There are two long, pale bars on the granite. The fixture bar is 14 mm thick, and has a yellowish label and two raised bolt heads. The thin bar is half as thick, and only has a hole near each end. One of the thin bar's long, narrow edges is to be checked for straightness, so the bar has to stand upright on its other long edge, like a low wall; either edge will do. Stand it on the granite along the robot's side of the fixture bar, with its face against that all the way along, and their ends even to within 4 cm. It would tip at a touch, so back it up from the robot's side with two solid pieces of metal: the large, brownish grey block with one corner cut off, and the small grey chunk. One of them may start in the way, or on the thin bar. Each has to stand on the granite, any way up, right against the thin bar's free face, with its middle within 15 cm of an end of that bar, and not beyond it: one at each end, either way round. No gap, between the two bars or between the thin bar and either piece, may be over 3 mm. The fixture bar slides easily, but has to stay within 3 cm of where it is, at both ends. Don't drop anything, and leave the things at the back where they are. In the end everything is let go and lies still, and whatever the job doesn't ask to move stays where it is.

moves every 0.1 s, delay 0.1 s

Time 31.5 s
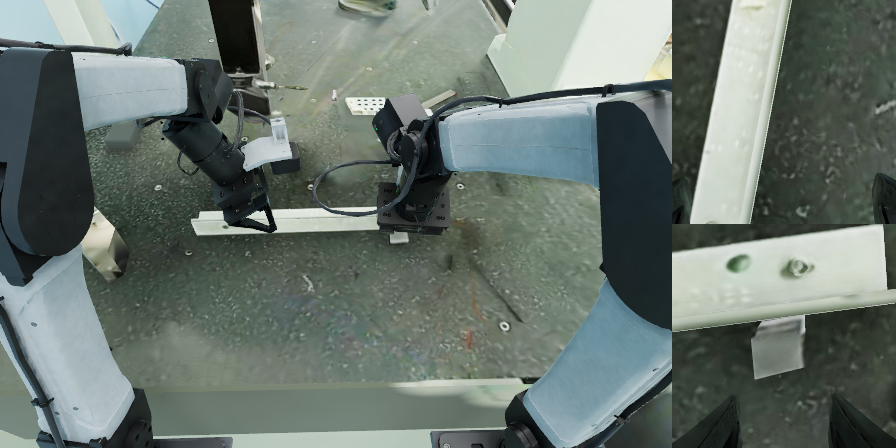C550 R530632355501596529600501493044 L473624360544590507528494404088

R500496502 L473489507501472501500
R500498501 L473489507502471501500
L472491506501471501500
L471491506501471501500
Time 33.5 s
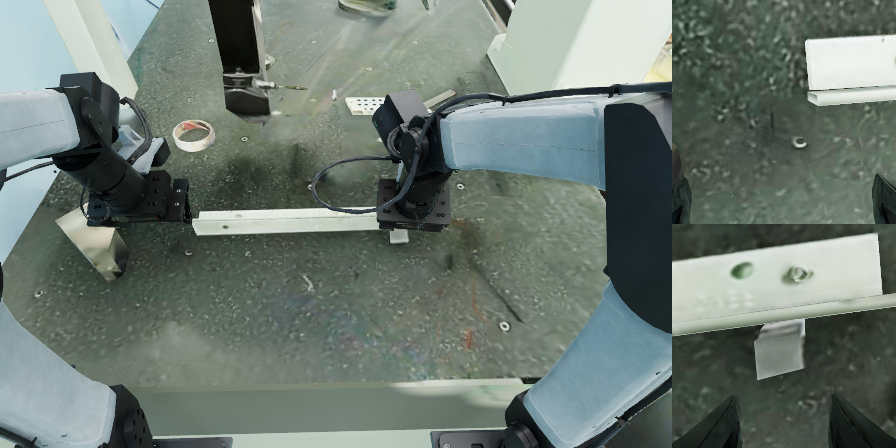C550 R530630355501595530600501492044 L431624354507595529600492503088

L467491502501471503500
L466490502501471503500
L466490502501471504500
L465490503500470504500
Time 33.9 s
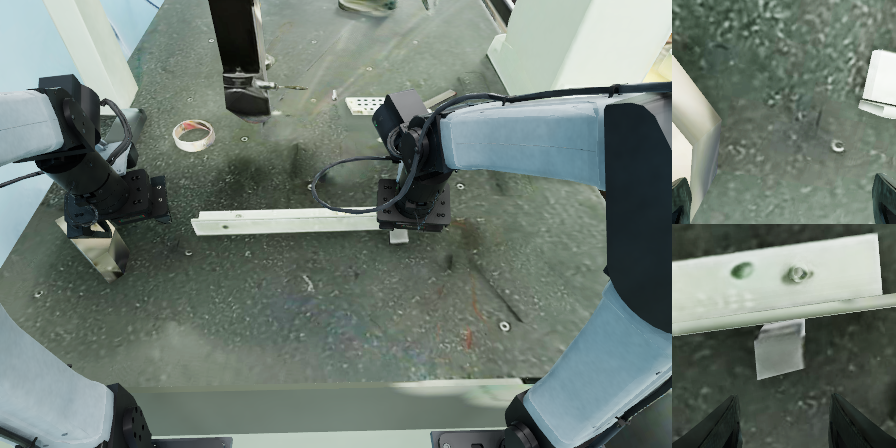C550 R530630355501595530600501492044 L422624351499596527596493529088

L465490503500471504500
L467492503500472504500
L474493503500478503500
L477493503500481503500
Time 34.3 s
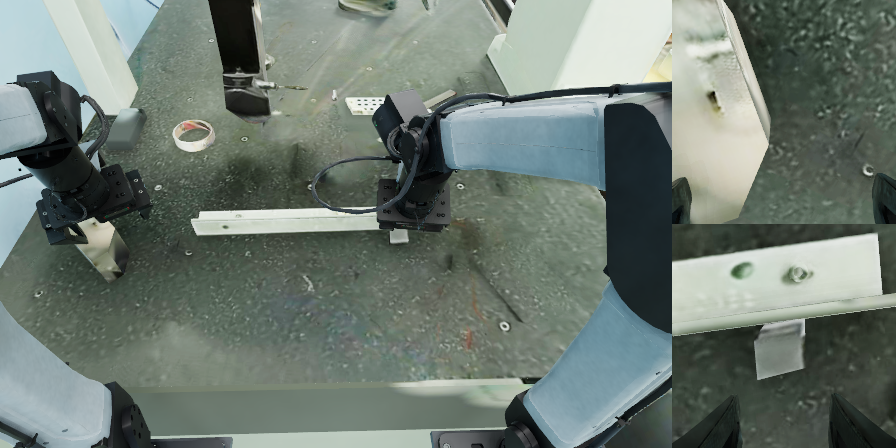C550 R530630355501595530600501492044 L414623350491597524586496551088

L478493504501483503500
L478493504501484503500
L480493504501486504500
L483492506501488504500
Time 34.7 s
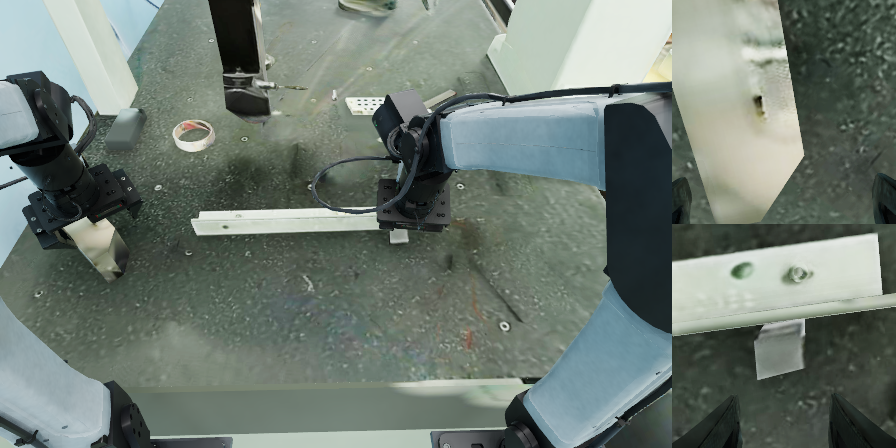C550 R529630355501595530600501492044 L410623349487597520578497563088

L483492506501489504500
L482492506501489503500
L481493505501489503500
L484493505501491503500
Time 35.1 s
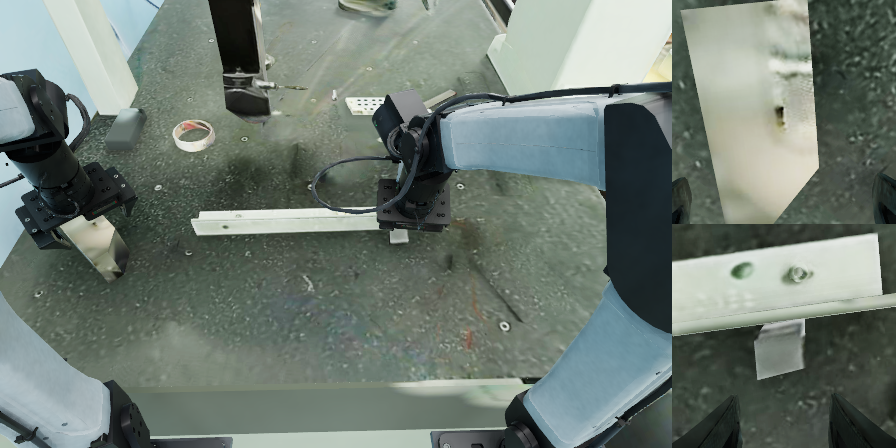C550 R529630355501595530600501492044 L408623349485597519573498569088

L488494505501493503500
L490493506501495503500
L490493506501496503500
L490493506502496504500
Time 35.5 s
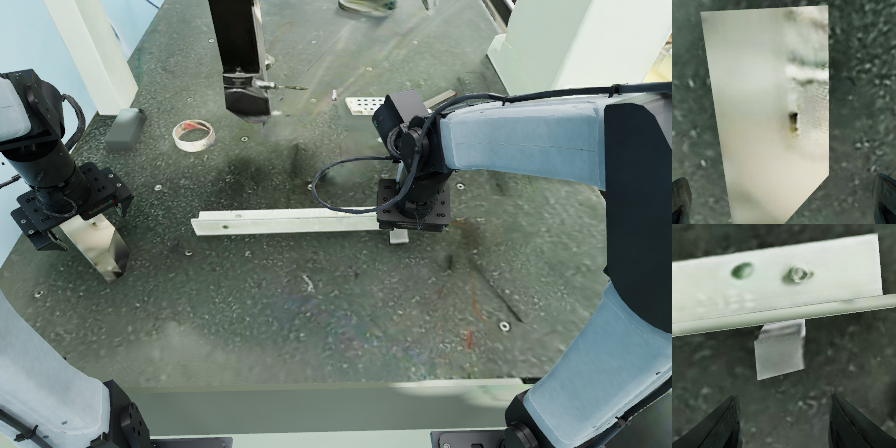C550 R529630355501595530600501492044 L407623349485597517570498571088

L490493506502496504500
L492494505502497503500
L494496505502498502500
L496498503
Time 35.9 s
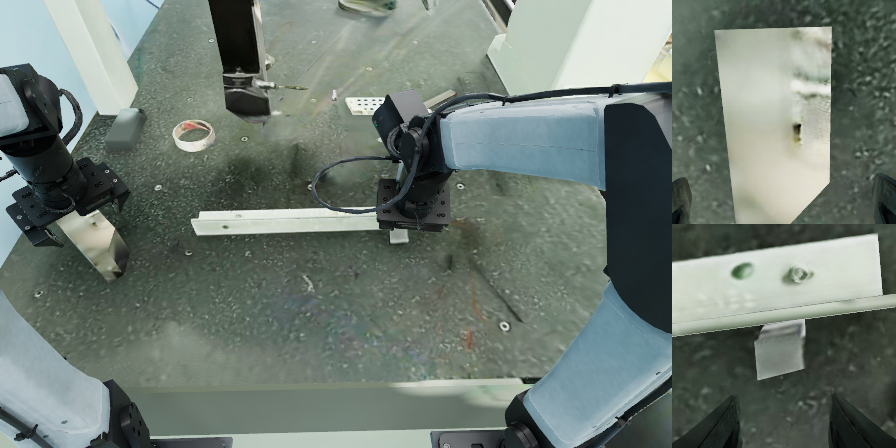C550 R529630355501595530600501492044 L405622350482597518568499573088

L498500502
hold
hold
hold
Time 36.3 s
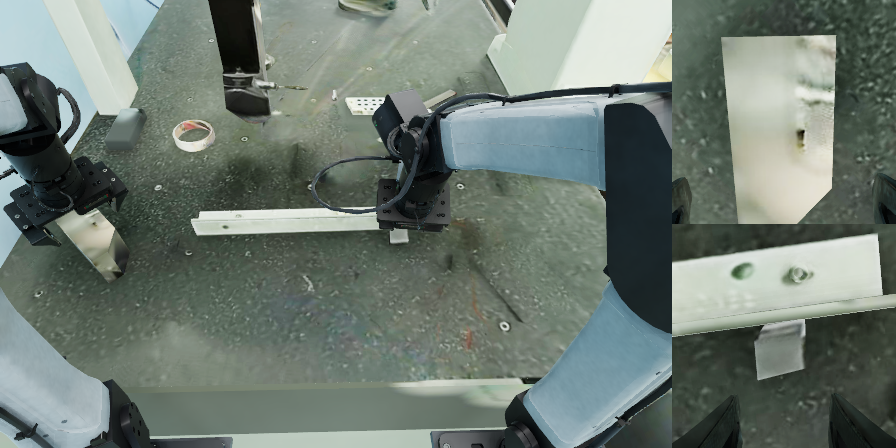C550 R529630355501595530600501492044 L404622350481597518568499574088

hold
hold
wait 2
L498509502
L496517504
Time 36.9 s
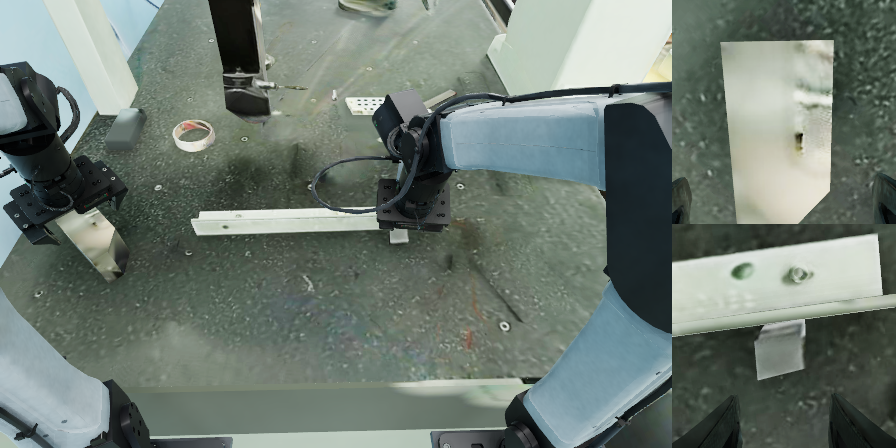C550 R529630355501595530600501492044 L404621350481596519568499574088

L494529506
L495538504
L497538501
L498532501
